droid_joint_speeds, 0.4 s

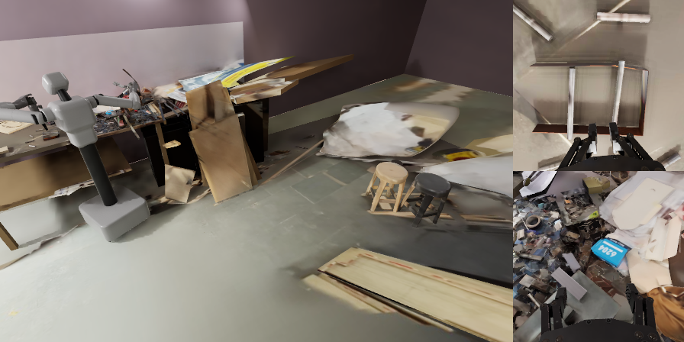R joints -46 61 65 -87 35 29 71, 359 -543 144, 72 40 -57, 48 -88 -1, 72. L joints -107 45 103 -110 -24 50 -78, 358 136 77, -2 -7 -100, -98 22 1, 17. Camera -2399 723 1097, 49 -66 -57, -80 -60 0

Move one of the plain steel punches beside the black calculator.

[0.00, 0.00, 0.00, 0.00, 0.00, 0.00, 0.00, 0.00, -0.13, -0.13, 0.15, -0.07, -0.07, -0.03, 0.08, 0.77]
